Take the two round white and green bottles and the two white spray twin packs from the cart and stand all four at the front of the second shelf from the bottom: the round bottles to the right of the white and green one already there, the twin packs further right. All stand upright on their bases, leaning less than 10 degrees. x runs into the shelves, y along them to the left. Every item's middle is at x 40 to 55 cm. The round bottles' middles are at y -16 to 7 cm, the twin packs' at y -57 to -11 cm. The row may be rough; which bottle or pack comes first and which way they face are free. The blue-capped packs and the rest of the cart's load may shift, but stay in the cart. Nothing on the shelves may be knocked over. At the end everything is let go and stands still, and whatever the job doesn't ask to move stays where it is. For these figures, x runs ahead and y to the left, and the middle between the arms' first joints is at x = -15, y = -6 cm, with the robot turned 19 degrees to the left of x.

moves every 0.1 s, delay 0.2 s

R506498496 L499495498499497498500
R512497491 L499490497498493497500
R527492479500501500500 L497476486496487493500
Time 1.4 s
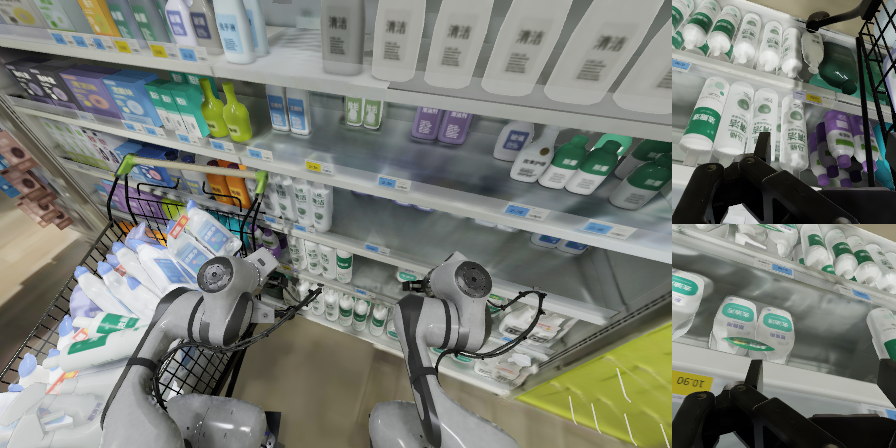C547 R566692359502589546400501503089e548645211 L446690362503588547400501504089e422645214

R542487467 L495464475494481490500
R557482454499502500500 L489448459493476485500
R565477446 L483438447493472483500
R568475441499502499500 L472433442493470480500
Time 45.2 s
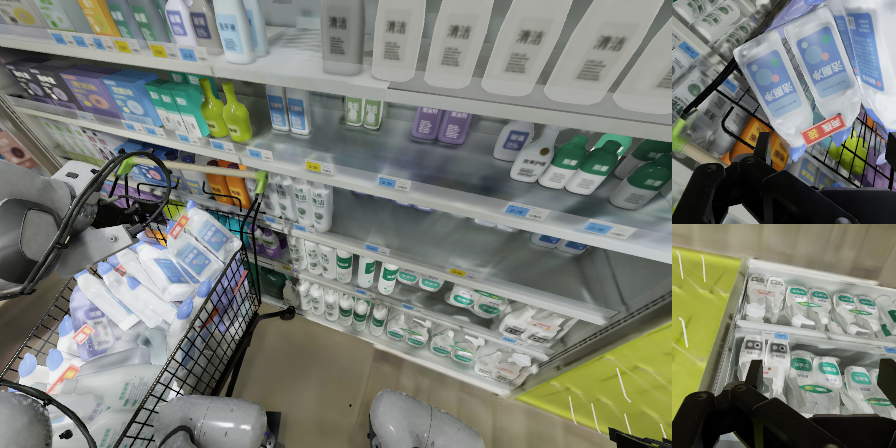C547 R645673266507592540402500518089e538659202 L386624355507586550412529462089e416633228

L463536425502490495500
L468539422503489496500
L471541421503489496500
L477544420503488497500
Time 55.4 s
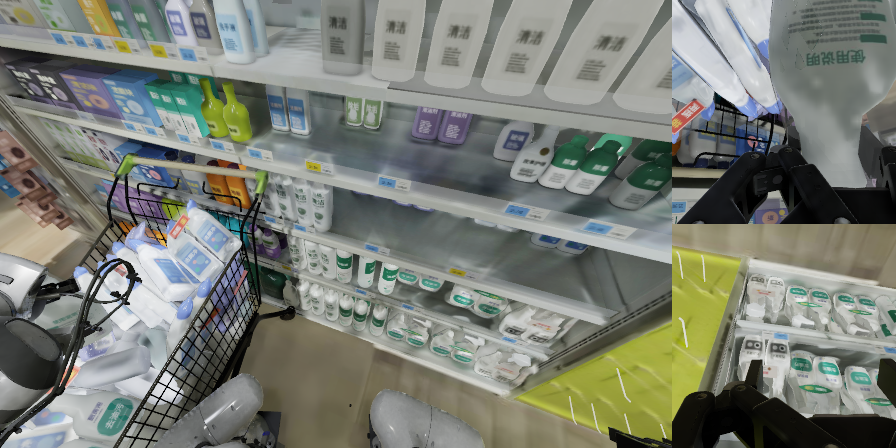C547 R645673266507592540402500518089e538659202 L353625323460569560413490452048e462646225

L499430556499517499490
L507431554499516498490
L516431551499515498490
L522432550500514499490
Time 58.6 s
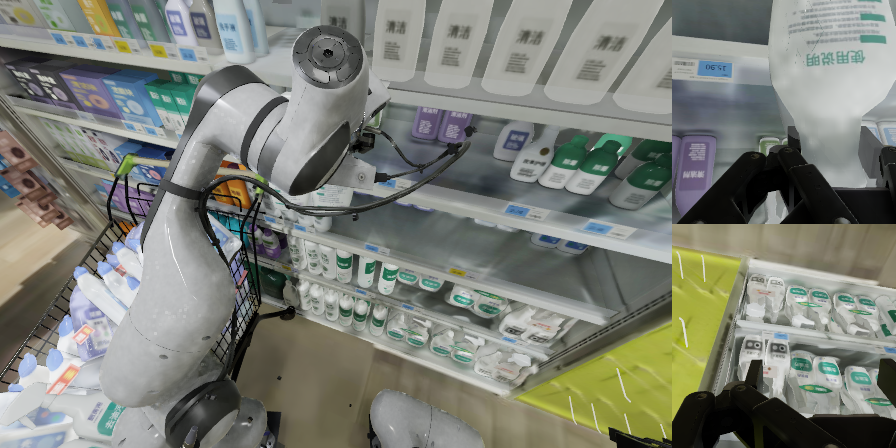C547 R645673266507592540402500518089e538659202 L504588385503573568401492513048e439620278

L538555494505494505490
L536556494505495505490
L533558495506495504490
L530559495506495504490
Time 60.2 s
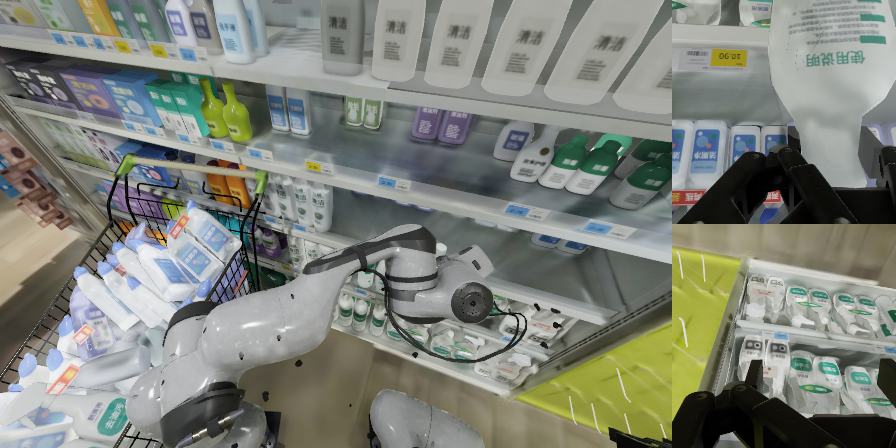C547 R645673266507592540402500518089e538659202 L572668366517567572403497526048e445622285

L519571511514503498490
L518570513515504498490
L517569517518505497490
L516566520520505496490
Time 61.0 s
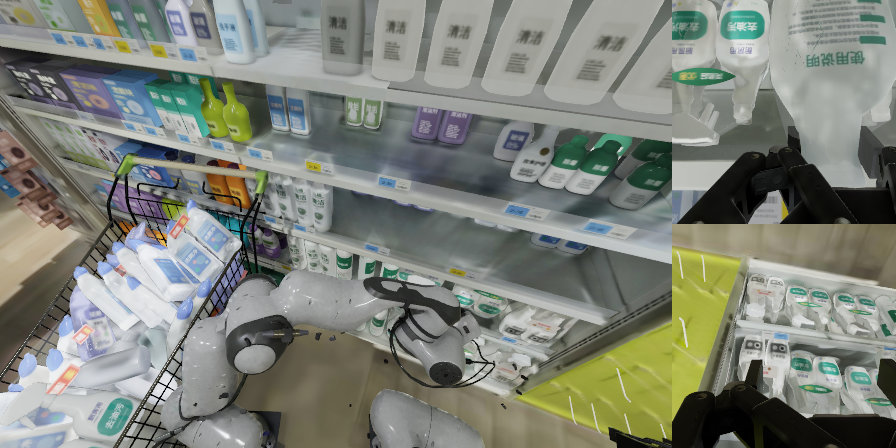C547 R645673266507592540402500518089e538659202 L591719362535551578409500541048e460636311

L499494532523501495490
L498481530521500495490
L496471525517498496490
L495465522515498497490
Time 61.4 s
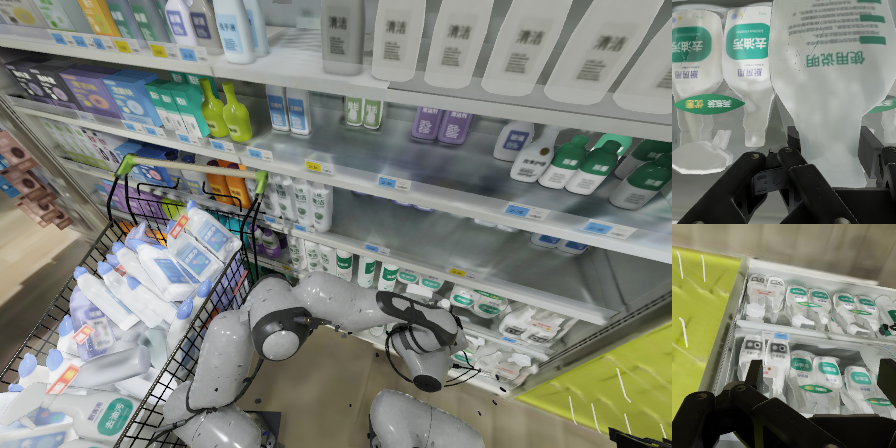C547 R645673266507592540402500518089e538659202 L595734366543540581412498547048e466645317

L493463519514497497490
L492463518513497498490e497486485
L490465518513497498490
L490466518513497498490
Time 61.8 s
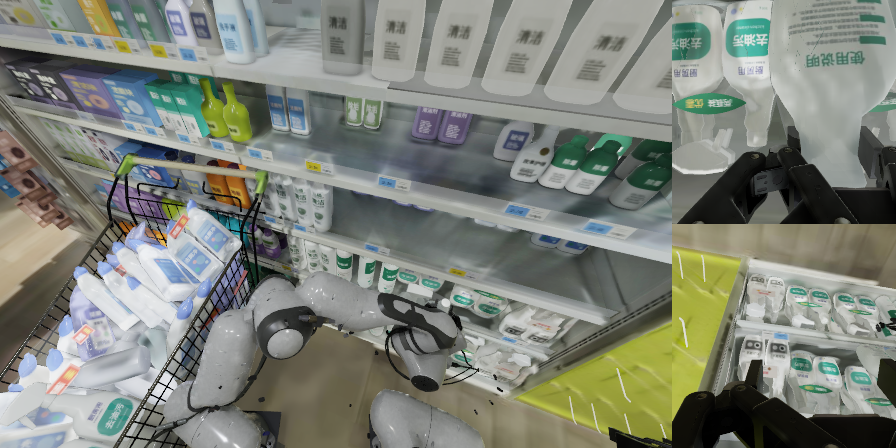C547 R645673266507592540402500518089e538659202 L596735368544537582412498548048e468646318

L489467516511497498490
L490471511509498498490
L492478505506499499490
L493488500503500500490
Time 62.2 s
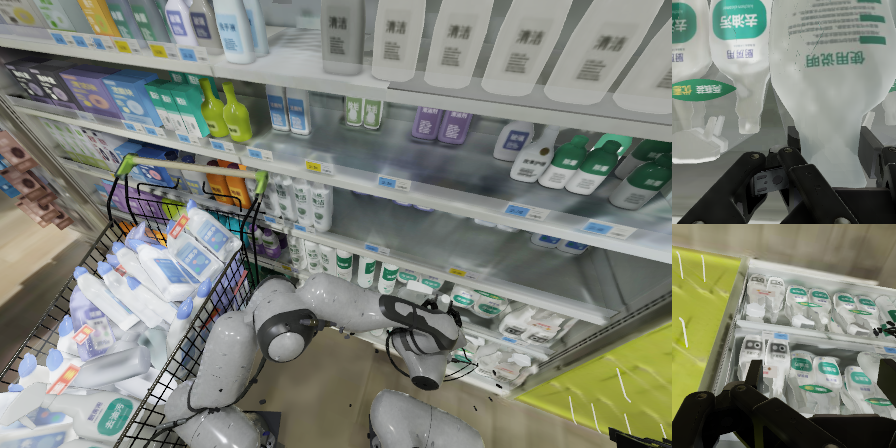C547 R645673266507592540402500518089e538659202 L596731371543530585411496546048e468646317

L494497497
L495503497
L497506499
L499505501
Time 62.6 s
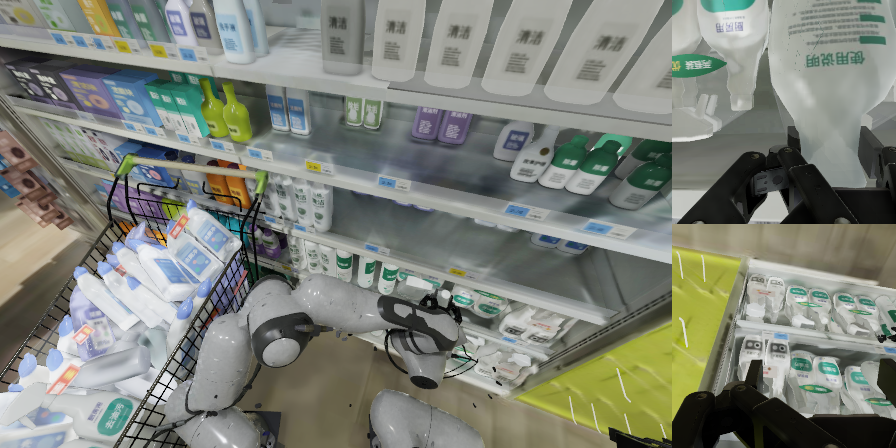C547 R645673266507592540402500518089e538659202 L594725372543526587411495546048e467643314

L501503502
L502501502
L502501501
L503501501
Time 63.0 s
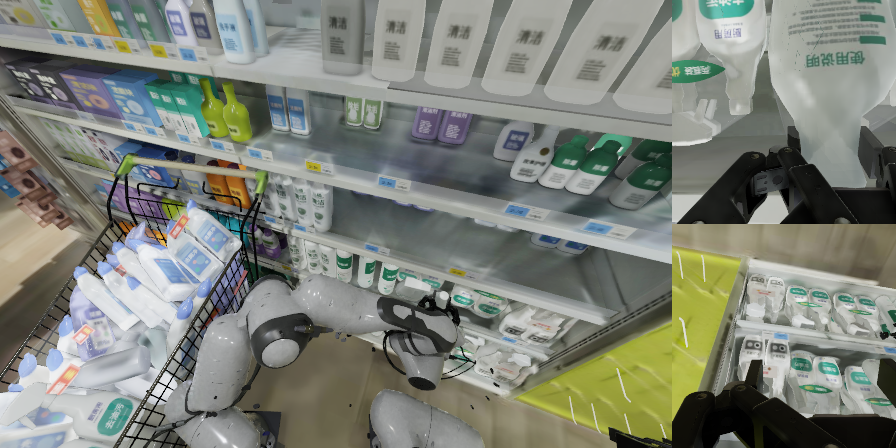C547 R645673266507592540402500518089e538659202 L593726372543526586411494546048e467642314

L504504506498499500490
L506508512497498501490
L509515518496498501490
L511522524494498502490
L512529523494498502490
L513533519495499503490
L513535514496501503490
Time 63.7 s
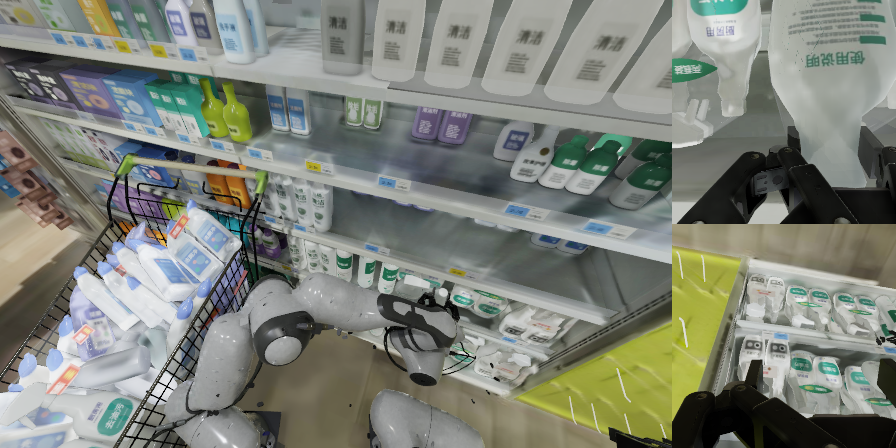C547 R645673266507592540402500518089e538659202 L593727376541527587410495544048e467644316

L513534509497502503490
L514532506498503503490
L514530504498503502490
L515526506496503503490
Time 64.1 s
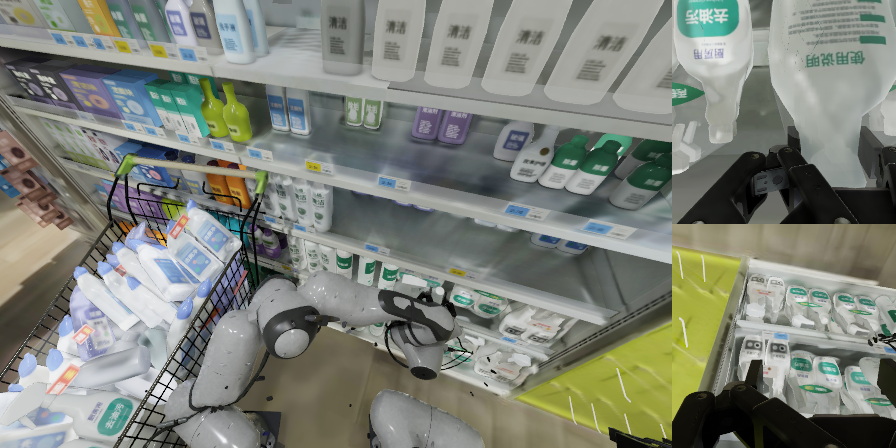C547 R645673266507592540402500518089e538659202 L593735380539530587409496542048e469649319

L516524508493502503490
L516518512490503504490
L516515515487502506490
L514512518485502507490
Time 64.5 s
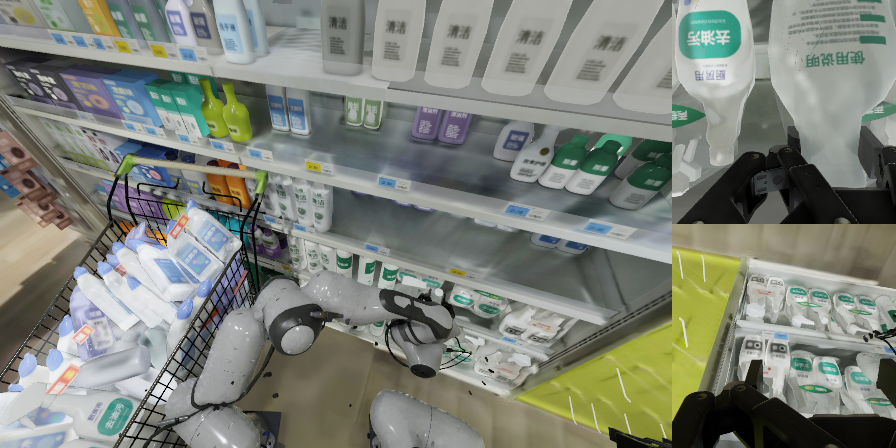C547 R645673266507592540402500518089e538659202 L595740382539533586410496543048e471652322

L514511520483501507490
L514511520483502507490
L515513518482502507490
L515517514484502505490
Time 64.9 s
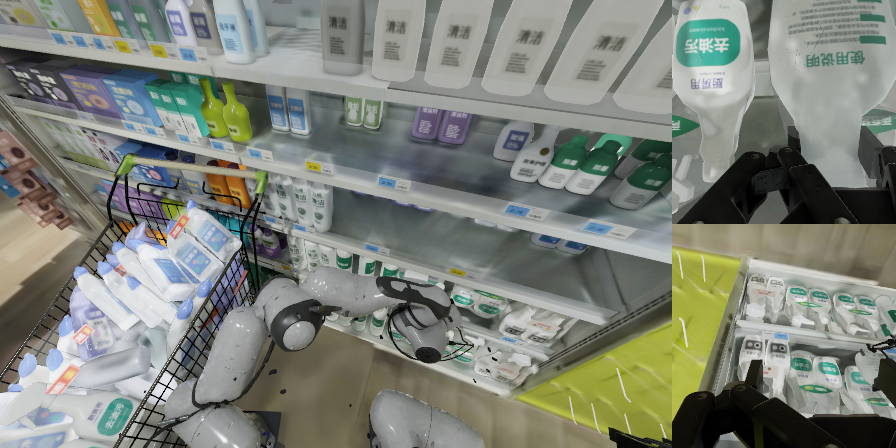C547 R645673266507592540402500518089e538659202 L597741387537544582410496543048e470654324

L515520510486502504490
L514522506489503503490
L513523503491503502490
L511519501492503501490
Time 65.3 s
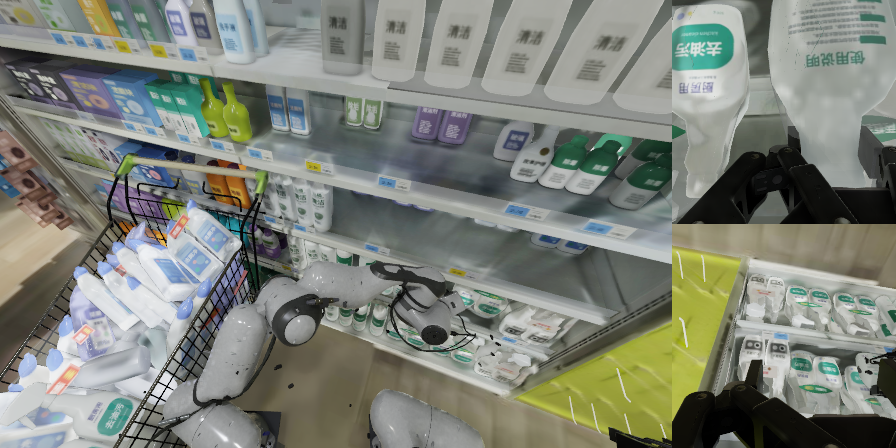C547 R645673266507592540402500518089e538659202 L598742392534555577410496543048e470657327

L510515500493502500490
L509511499494502500490
L508509498495502500490
L508509498495502500490
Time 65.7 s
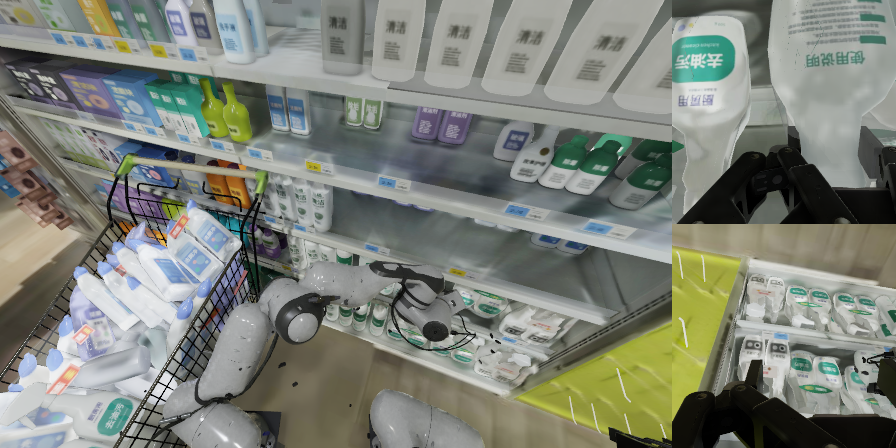C547 R645673266507592540402500518089e538659202 L599745393533557575410497543048e471660329

L507509498495502500490
L506509499495502500490
L504507500497502500490
L502505501
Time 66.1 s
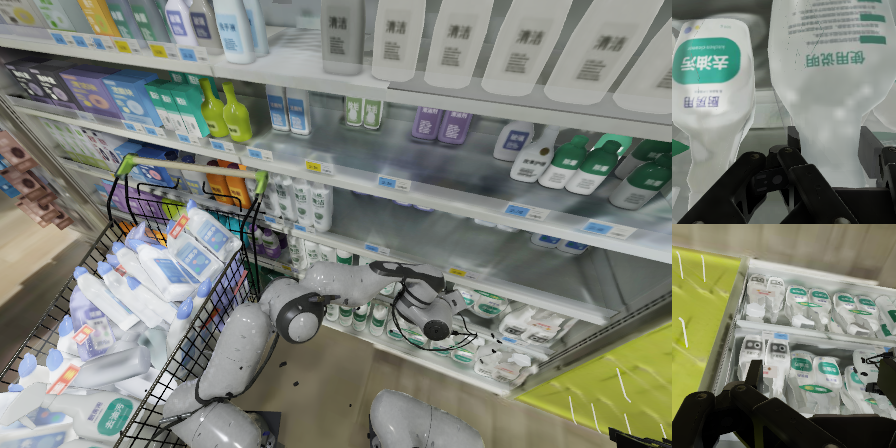C547 R645673266507592540402500518089e538659202 L600746392534559573410498544048e471661329

L501504499
L500504498
L500504497
L500504497
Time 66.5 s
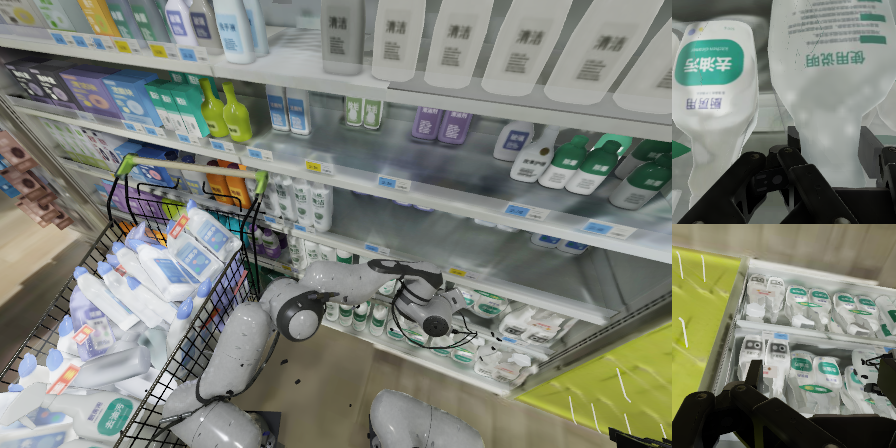C547 R645673266507592540402500518089e538659202 L601746393535560572411499545048e471663330

L500504497499500500520
L500504497499500500520
L500504497499500500520
L499506497499499500513
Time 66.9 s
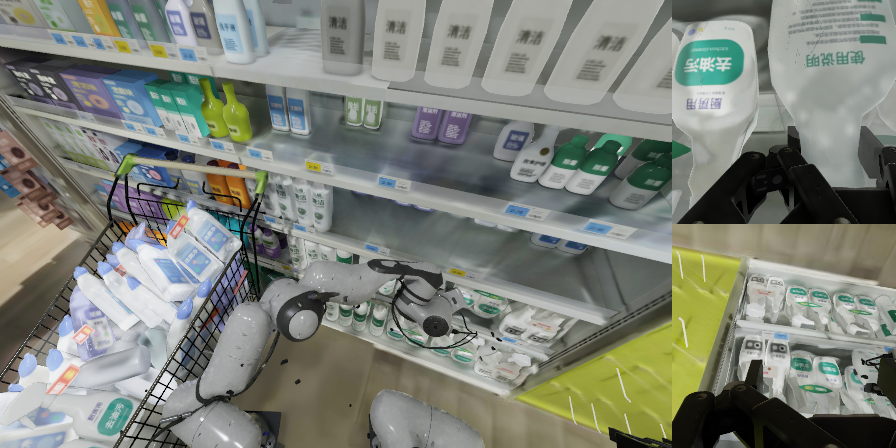C547 R645673266507592540402500518089e538659202 L601746393535560572411498545052e471663330

L496510498
L495511499
L495510499
L495508499
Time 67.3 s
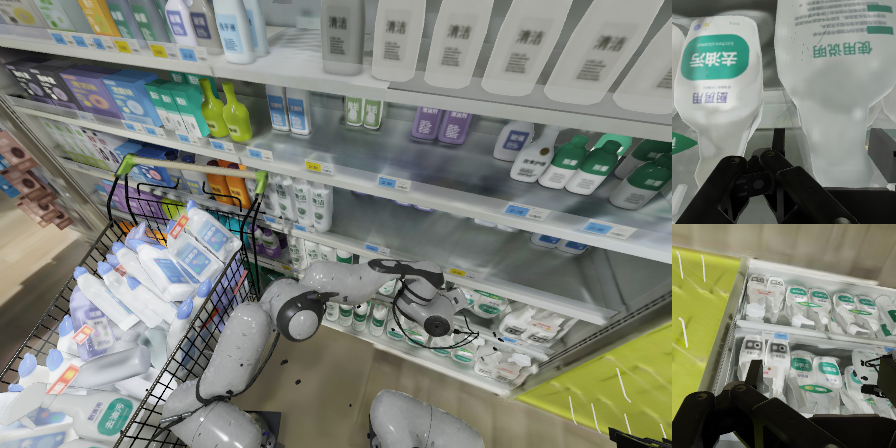C547 R645673266507592540402500518089e538659202 L602745392536560572411499546068e471663330

L496505500
L497502500
L498499499
L499498499
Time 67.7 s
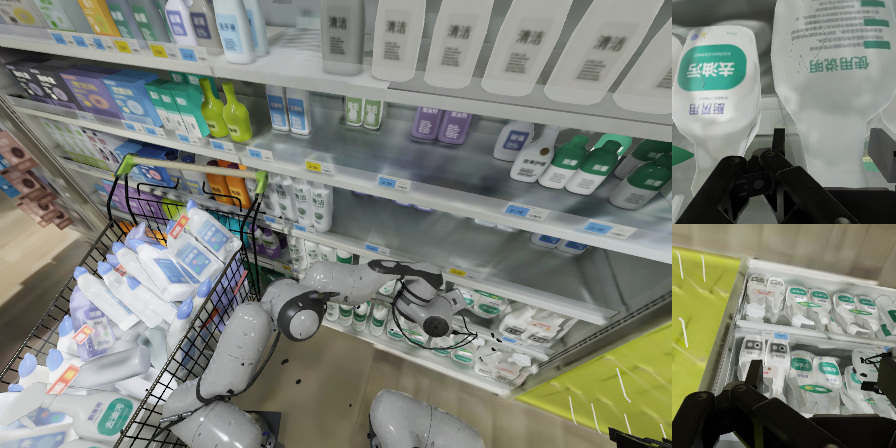C547 R645673266507592540402500518089e538659202 L601747392535561571411498545068e471664331

L495497492
L492495486
L484490474
L478482463
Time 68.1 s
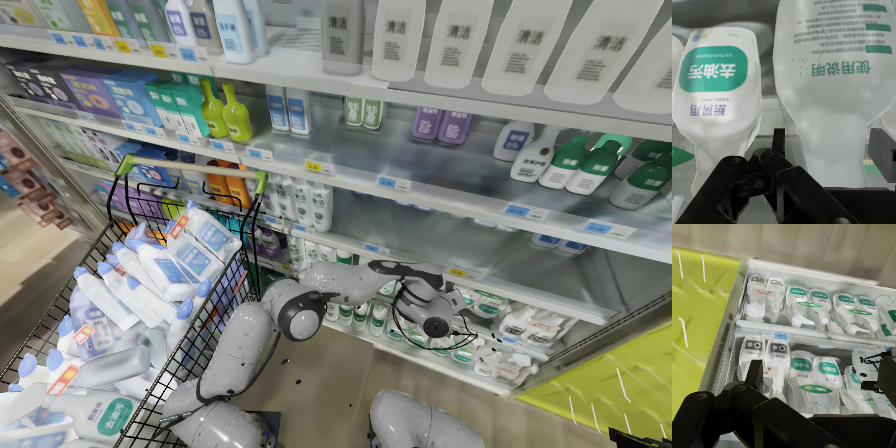C547 R645673266507592540402500518089e538659202 L601748392535561571411499545068e471663330

L471471456501498501500
L466461452501497501500
L458457460499491502500
L452457471497485502500
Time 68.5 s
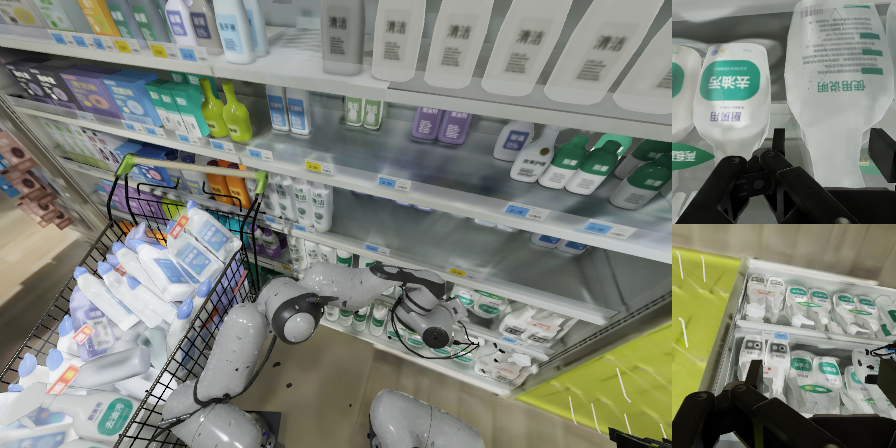C547 R645673266507592540402500518089e538659202 L599746381536562570411501545068e469657327

L438458485494480503500
L427459494492477504500
L417459502491477504500e458450460
L411457507491478504500e455449453
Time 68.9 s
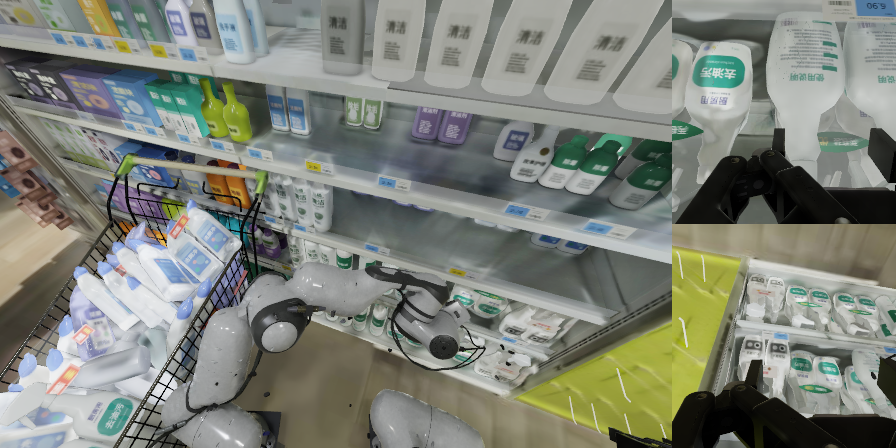C547 R645673266507592540402500518089e538659202 L587735373523567571405502530068e463644319

L409455507493481505500
L409453505494484506500
L410453502495486506500
L411454499496488505500
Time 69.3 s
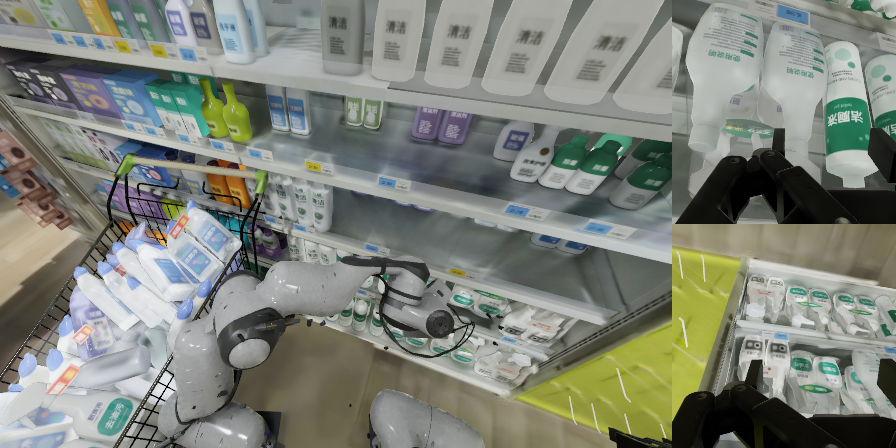C547 R645673266507592540402500518089e538659202 L564725376504576565400503504068e452632309

L413454498497489505500
L413453497498490505500
L413452495500490505500
L414451494500491505500
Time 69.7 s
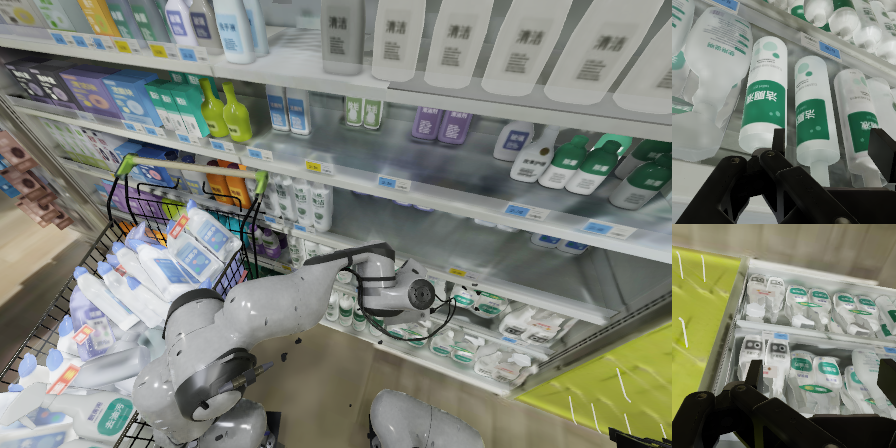C547 R645673266507592540402500518089e538659202 L539713376492583555401500485068e443622288

L415452491500491504500
L415454487499491505500
L416457482498491505500
L418460479497492505500
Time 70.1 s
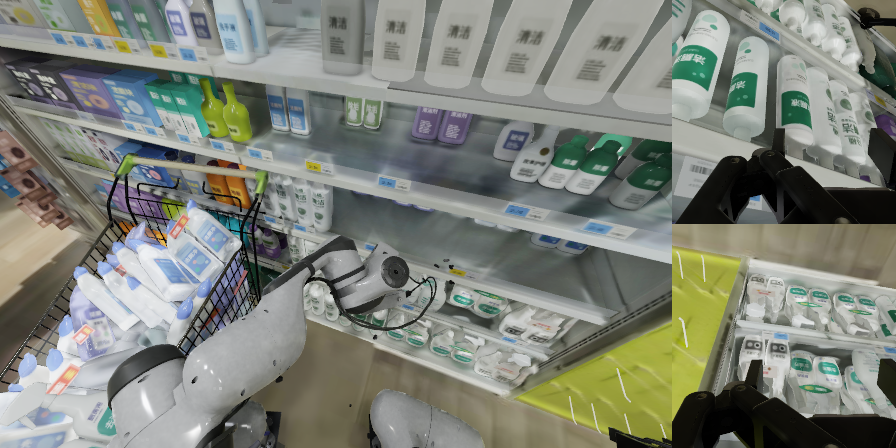C547 R645673266507592540402500518089e538659202 L514699377483585550404498471068e439621263

L420462476496492504500
L421464474496492504500
L422466471495492504500
L423467469495492504500
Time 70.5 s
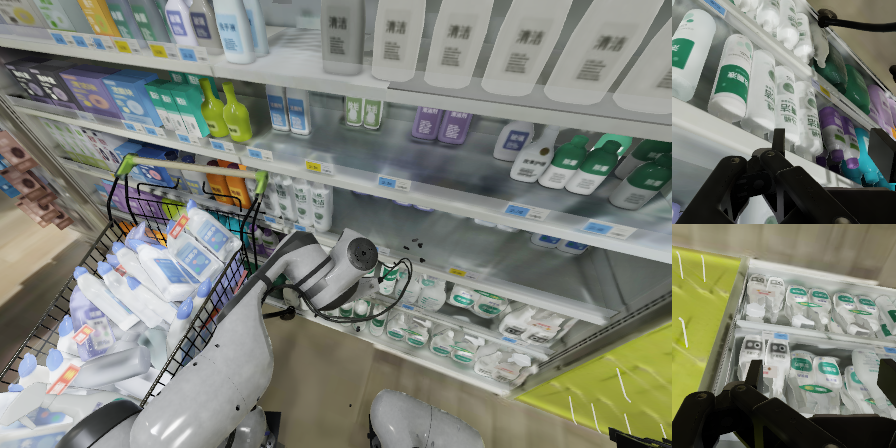C547 R645673266507592540402500518089e538659202 L489685373476586545409496458068e433624247

L424469467495492504500
L425470466495492503500e495524458
L426472464496492503500e498525460
L425472463496492503500
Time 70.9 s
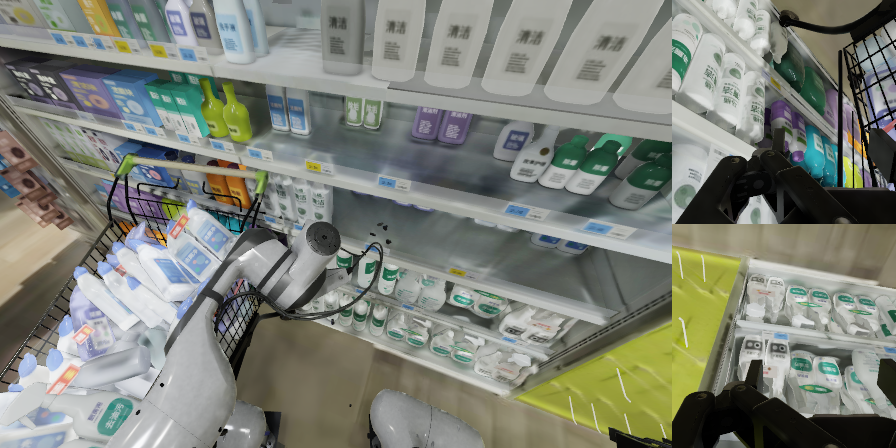C547 R645673266507592540402500518089e538659202 L466674365470587538416495446068e428629235

L424474460496492503500
L424475459496491504500
L424477457496491504500
L423477456496490505500
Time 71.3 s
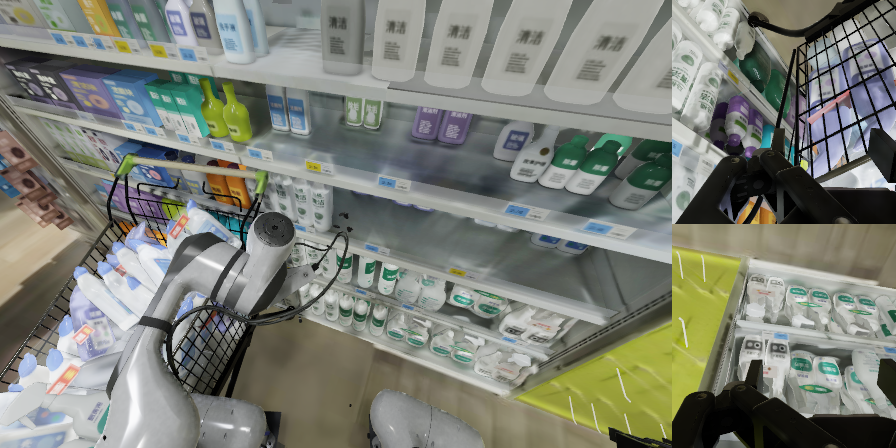C547 R645673266507592540402500518089e538659202 L444665354468590531423495436068e426635224

L422479454497490506500
L422480452497489506500
L423483449496489506500
L424485447496488506500
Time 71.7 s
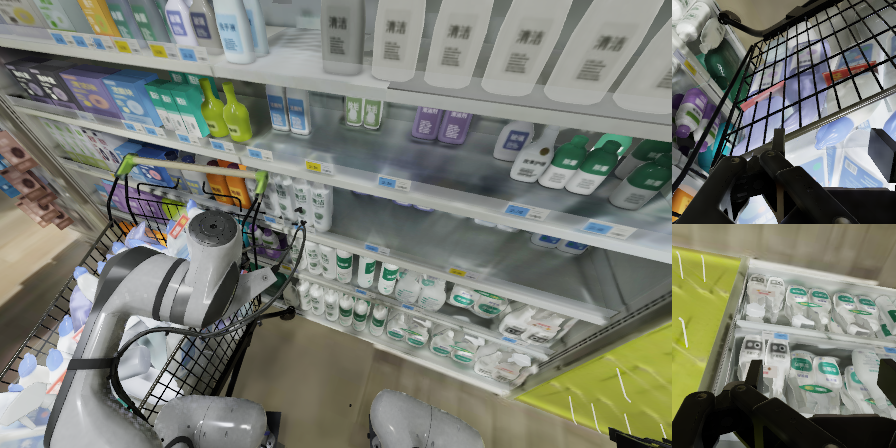C547 R645673266507592540402500518089e538659202 L422658341467591524432495427068e425642216

L426487444496488505500e522522482
L427489442496488505500e523521484
L429492438495487505500
L431495436495487505500
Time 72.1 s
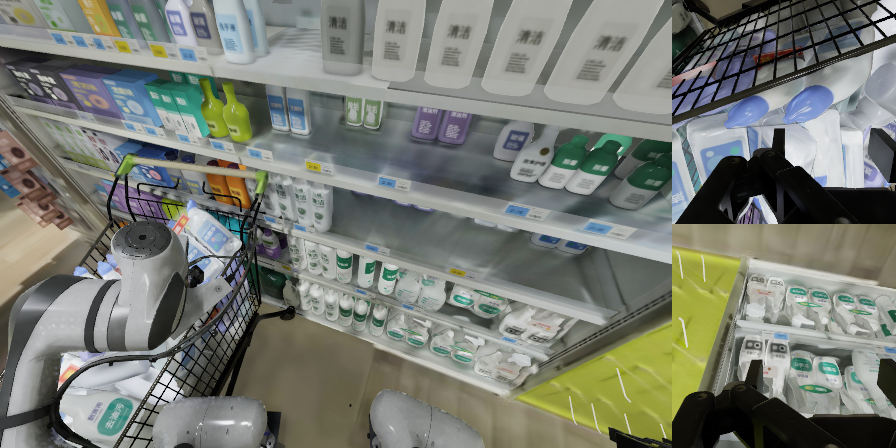C547 R645673266507592540402500518089e538659202 L401655326466592518443495418068e427649210

L434499434495487505500
L435502433495487504500
L438507431494486504500
L440511430494486504500
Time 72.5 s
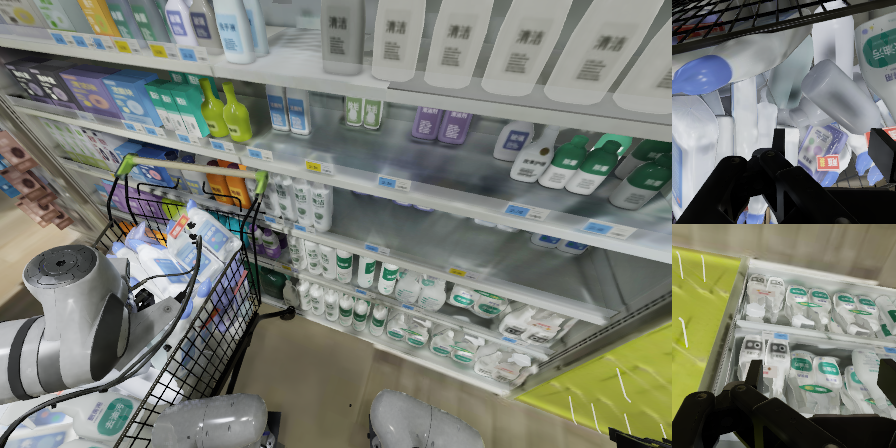C547 R645673266507592540402500518089e538659202 L381655308466593511456494411068e432656205

L443515429493486504500
L445518428493485503500e527515496
L448523428493484503500e528513498
L451526428492483503500
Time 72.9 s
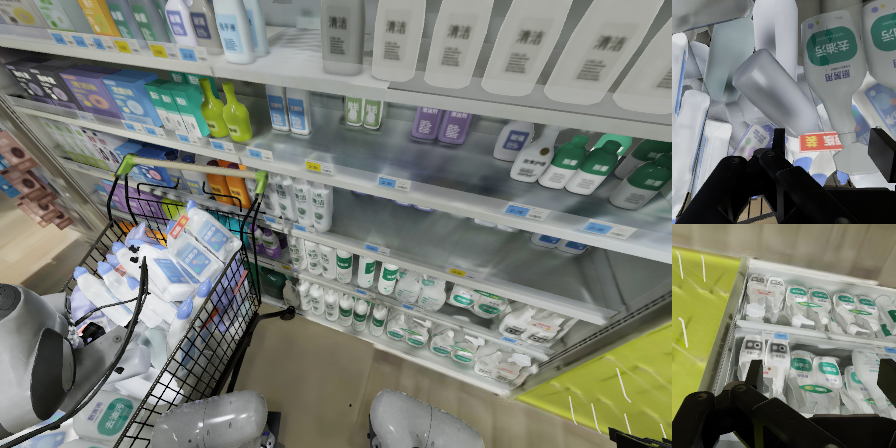C547 R645673266507592540402500518089e538659202 L363661288467594503470493405068e436662202

L457527435492484504500
L461526442492485504500
L468522455492487505500
L472519464492488505500
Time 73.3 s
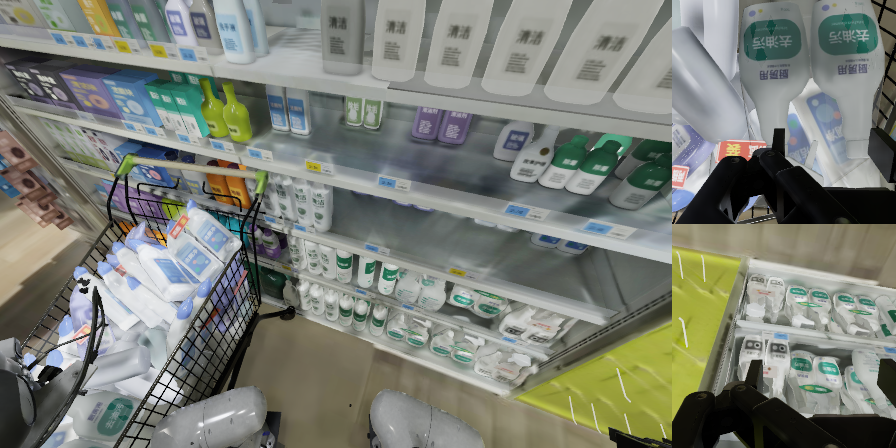C547 R645673266507592540402500518089e538659202 L349672269471596493488490401068e441666201

L478511475492489506500
L482506482493491506500
L486497487494493507500
L488492489494496507500
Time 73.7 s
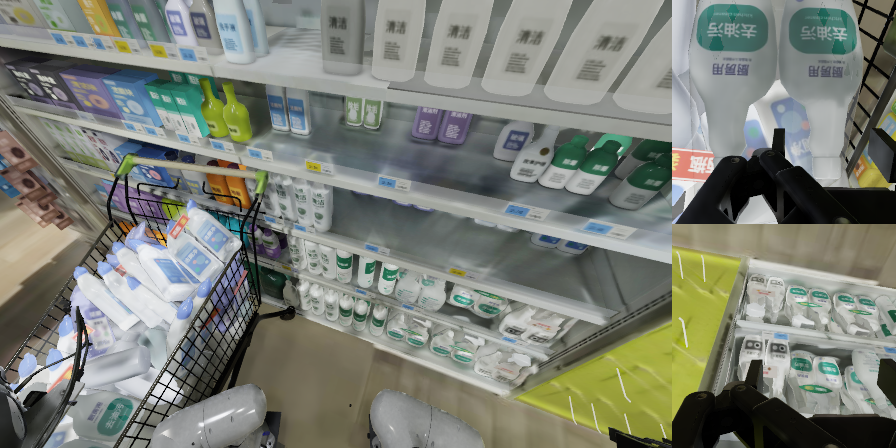C547 R645673266507592540402500518089e538659202 L344681260474596487499486401068e443667201

L490488490494497506500
L490487490495498506500
L490487490495498506500
L490487490495498506500
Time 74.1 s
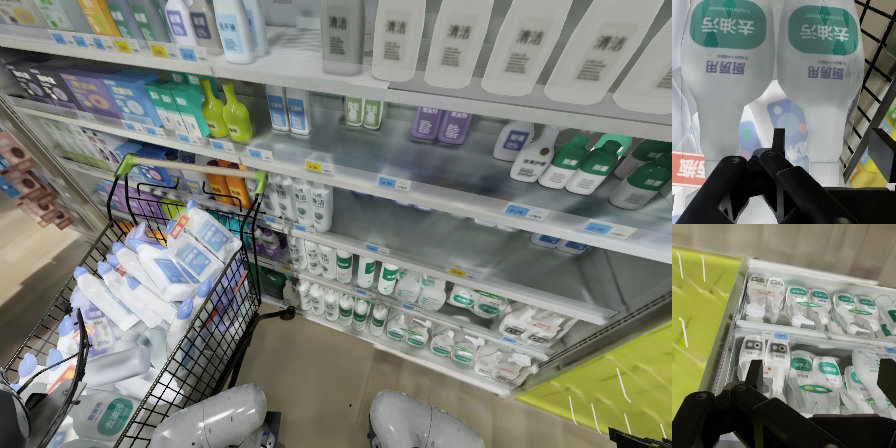C547 R645673266507592540402500518089e538659202 L343683260474595485501485401068e444667201

L493488492495498505500
L496490494496499503500
L498493497497500502500
L499496498
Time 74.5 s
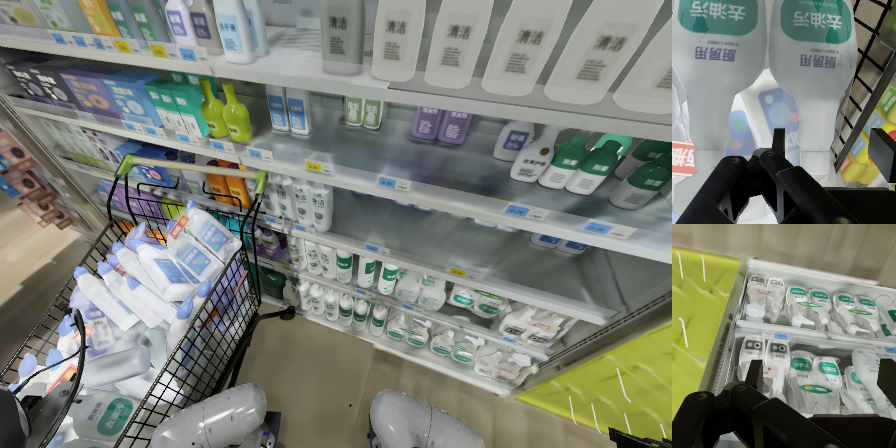C547 R645673266507592540402500518089e538659202 L341681258470594482504483402068e445666202

L500498499
hold
hold
hold
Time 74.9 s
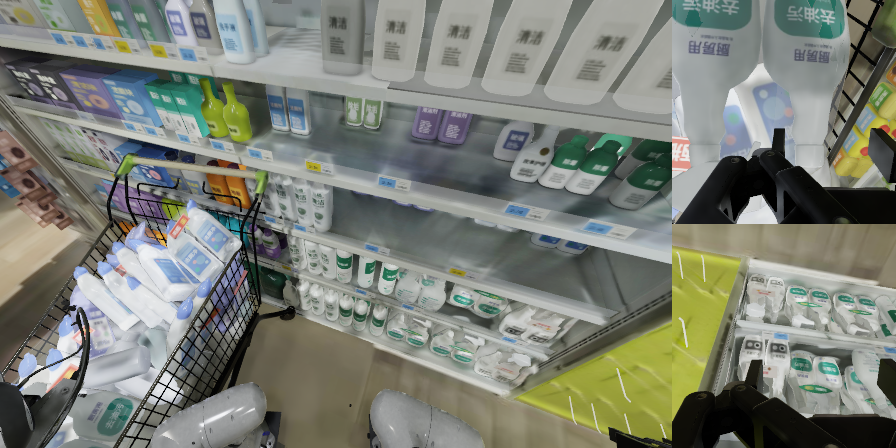C547 R645673266507592540402500518089e538659202 L340680257469593480505480402068e446665203

L498506499
L496513498
L491528495501500499500
L487543494501500498500
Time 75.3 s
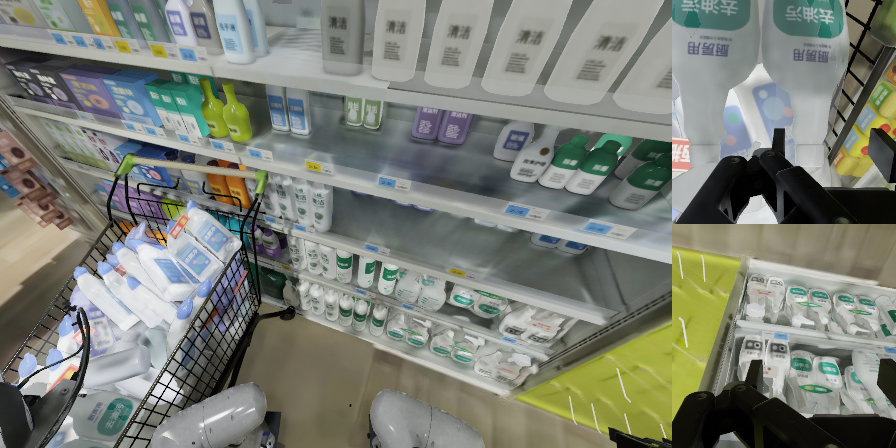C547 R645673266507592540402500518089e538659202 L340680257469593479504480402068e446665203

L486552494
L487554495
L491546498
L494538499503501501500e509517495
